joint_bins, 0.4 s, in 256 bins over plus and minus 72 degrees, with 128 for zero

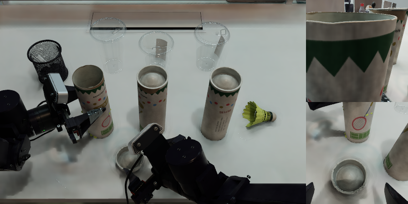R joints 48 100 44 26 3 -2, 309 41 70, 58 63 -52, 74 -67 2, 83. L joints 0 116 47 65 62 6, 431 151 118, 47 -88 -4, -88 -47 -1, 65. Camera -4 9 702, 59 1 -81, 1 -100 -1

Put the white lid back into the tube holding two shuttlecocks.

128 128 128 128 127 128 243 128 128 128 128 128 128 71
